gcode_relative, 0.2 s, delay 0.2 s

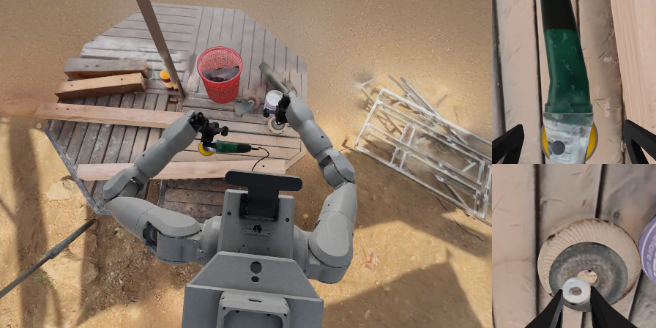R 696 -99 77, -2 11 -99, 99 11 -1, 23. L 511 226 147, -1 -35 -94, -100 1 1, 84. Camera -2 31 1299, 33 2 -94, 11 -99 2

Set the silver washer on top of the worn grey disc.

T1 G91 G1 X2.0 Y-0.8 Z-4.5 A-0.2 B0.0 C0.2 S9.8
T2 G91 G1 X0.0 Y0.0 Z0.0 A0.0 B0.0 C0.0 S84.9
